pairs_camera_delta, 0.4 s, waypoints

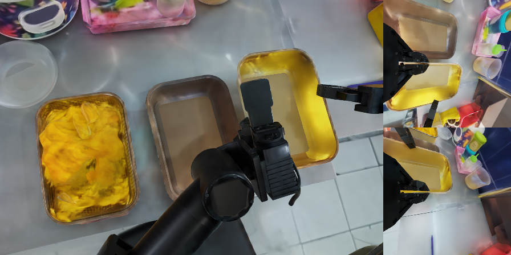R 321 -91 801, -48 -22 85, 88 -9 47, 5. L 135 -10 748, 2 -27 96, 97 -22 -9, 5. Camera 861, 17 -23 -96

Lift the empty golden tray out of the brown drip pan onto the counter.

R: position x=+43 y=+3 z=+47 rotation rx=-0.7 ry=-0.2 rz=+0.7 grip=-5 | L: position x=+41 y=-4 z=+48 rotation rx=-0.1 ry=-0.1 rz=+1.1 grip=-5
